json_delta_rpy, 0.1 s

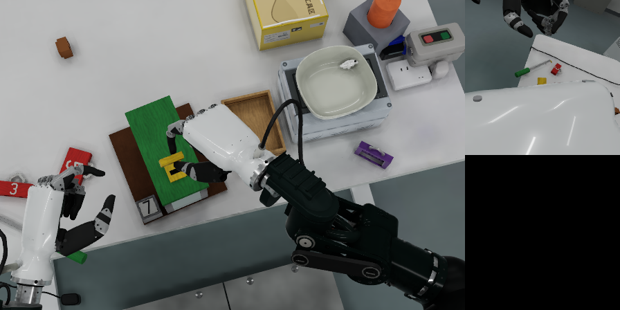R 420 9 281, 1 86 -50, 95 15 28, 10, tips -26 128 157, -33 164 176, -33 125 126, -53 131 115, -72 137 105. L 395 112 299, 24 -96 -14, 88 15 45, 30, tips 29 117 194, 31 183 204, 39 130 153, 60 135 147, 81 139 140. Camera 155 -14 1118, 28 -7 -96, -25 -97 0

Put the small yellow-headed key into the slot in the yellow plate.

{"right": {"position": {"x": 1.2, "y": -0.9, "z": -4.5}, "rotation": {"roll": -1.2, "pitch": 2.2, "yaw": -0.1}, "grip": 0.00}, "left": {"position": {"x": -1.9, "y": 14.1, "z": -4.5}, "grip": 0.38}}
